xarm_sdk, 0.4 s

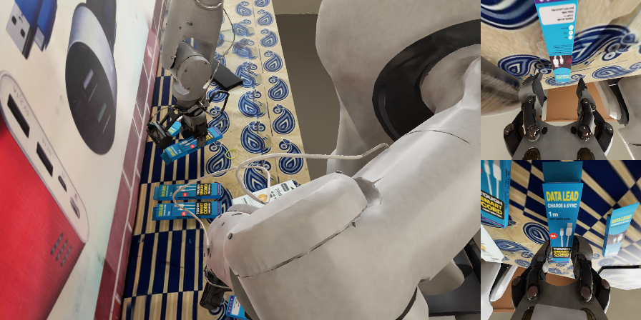R 366 -190 60, 0 -1 -100, 52 -85 1, 40. L 200 266 54, -28 8 -96, -31 -95 2, 61. Camera 288 519 797, -4 -65 -76, -100 5 0
right.set_servo_cartesian([366.4, -190.2, 59.5, 179.5, 0.5, 31.4])
right.set_gripper_position(278)
left.set_servo_cartesian([199.8, 265.9, 54.5, 179.0, 17.0, -18.5])
left.set_gripper_position(427)

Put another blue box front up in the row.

right.set_servo_cartesian([357.2, -148.9, 60.7, 180.0, 0.2, 15.6])
right.set_gripper_position(224)
left.set_servo_cartesian([200.5, 264.9, 54.5, 178.9, 16.9, -18.8])
left.set_gripper_position(433)
